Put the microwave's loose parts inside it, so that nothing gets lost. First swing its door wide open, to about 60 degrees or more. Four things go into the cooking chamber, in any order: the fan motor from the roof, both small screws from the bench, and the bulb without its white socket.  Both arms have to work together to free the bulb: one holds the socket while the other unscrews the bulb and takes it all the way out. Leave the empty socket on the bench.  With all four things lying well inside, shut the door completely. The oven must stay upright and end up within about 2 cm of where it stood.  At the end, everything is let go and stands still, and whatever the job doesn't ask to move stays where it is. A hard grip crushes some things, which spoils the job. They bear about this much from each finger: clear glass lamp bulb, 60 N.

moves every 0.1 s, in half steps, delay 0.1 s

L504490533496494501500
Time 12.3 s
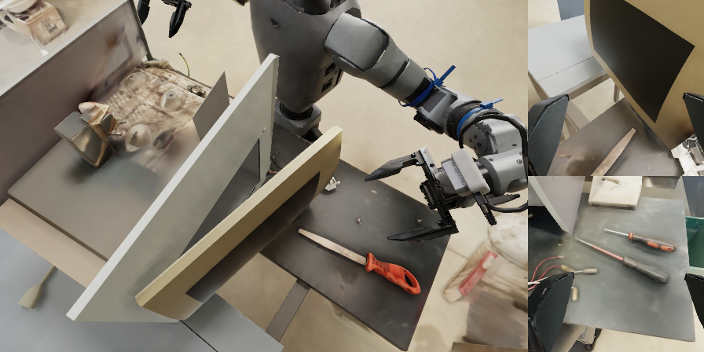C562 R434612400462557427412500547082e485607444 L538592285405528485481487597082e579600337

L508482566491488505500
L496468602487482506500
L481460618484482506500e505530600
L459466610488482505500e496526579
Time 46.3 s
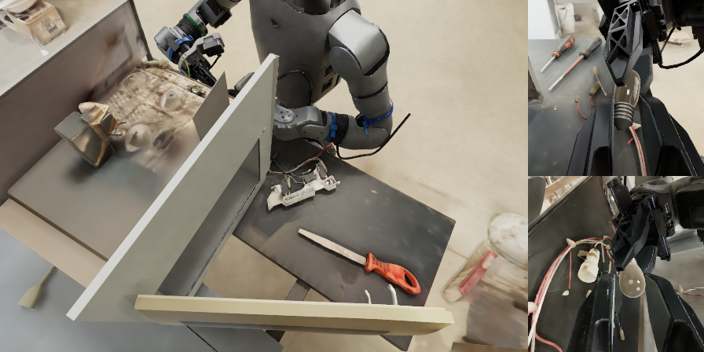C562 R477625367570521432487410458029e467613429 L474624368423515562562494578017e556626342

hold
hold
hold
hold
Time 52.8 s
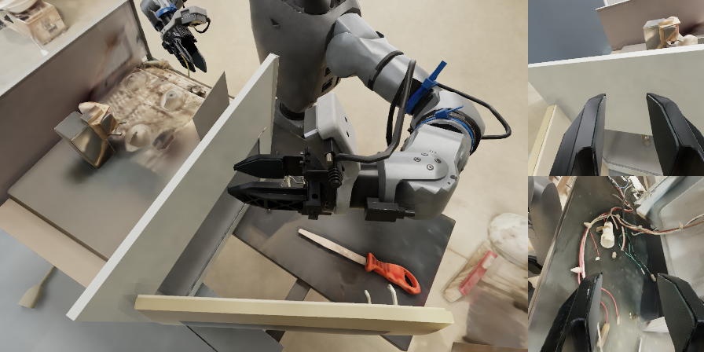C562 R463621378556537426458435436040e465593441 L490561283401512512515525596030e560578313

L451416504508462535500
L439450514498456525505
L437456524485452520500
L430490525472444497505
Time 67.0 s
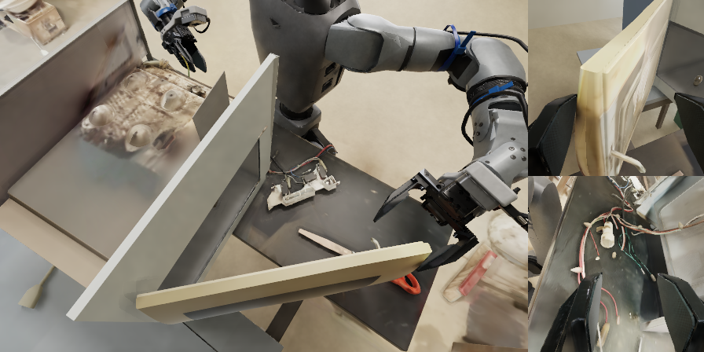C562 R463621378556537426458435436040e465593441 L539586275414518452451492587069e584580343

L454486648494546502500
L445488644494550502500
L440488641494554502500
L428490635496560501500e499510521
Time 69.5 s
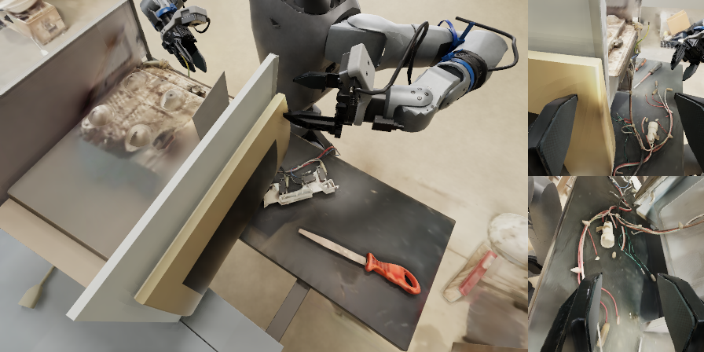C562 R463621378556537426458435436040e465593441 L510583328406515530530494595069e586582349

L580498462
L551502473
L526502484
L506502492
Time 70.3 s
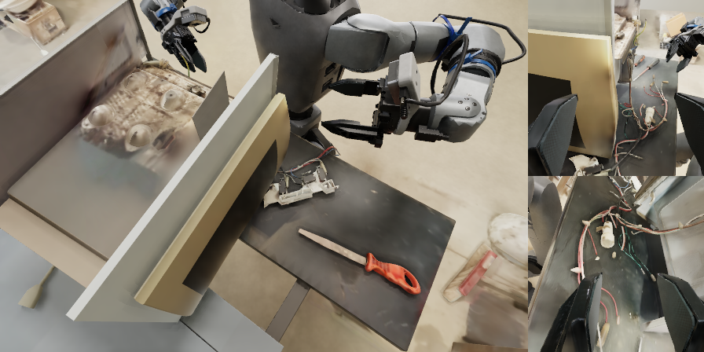C562 R463621378556537426458435436040e465593441 L522582323406514530529494595069e586583354

hold
hold
hold
hold
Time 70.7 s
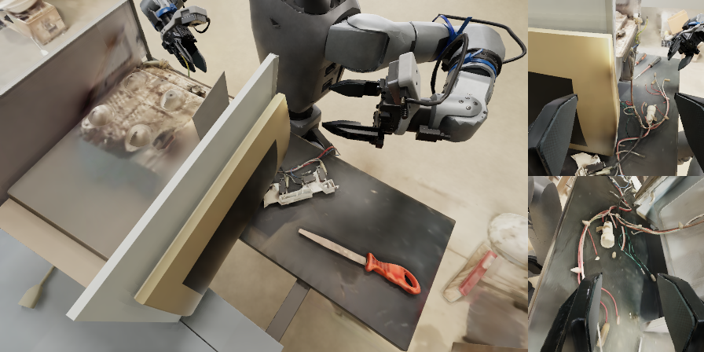C562 R463621378556537426458435436040e465593441 L522583323406515529529495596069e586583354

hold
hold
hold
hold
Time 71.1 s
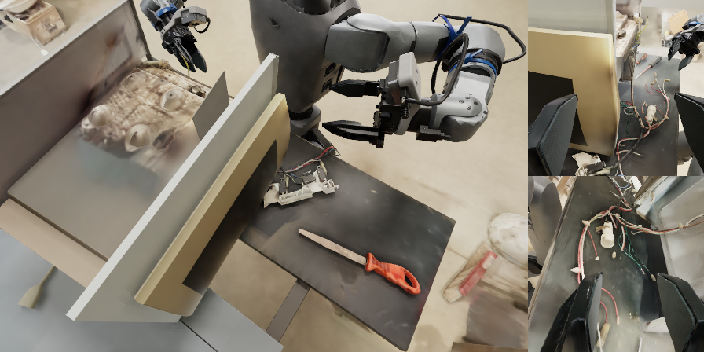C562 R463621378556537426458435436040e465593441 L522583323406515529529495596069e586583354

hold
hold
hold
hold
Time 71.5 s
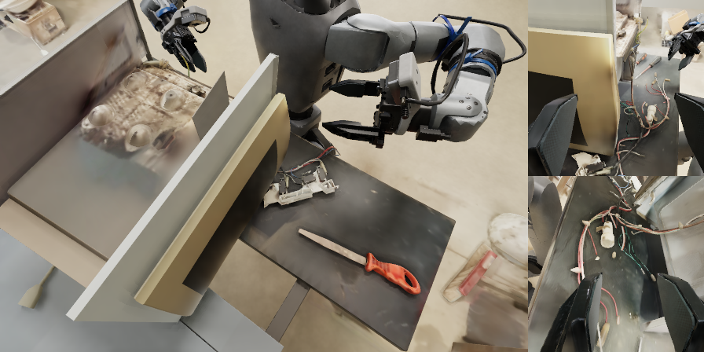C562 R463621378556537426458435436040e465593441 L522583323406515529529495596069e586583354

hold
hold
hold
hold
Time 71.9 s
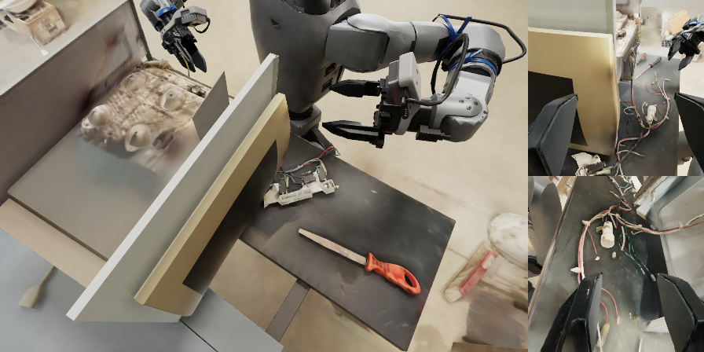C562 R463621378556537426458435436040e465593441 L522583323406515529529495596069e586583354

done
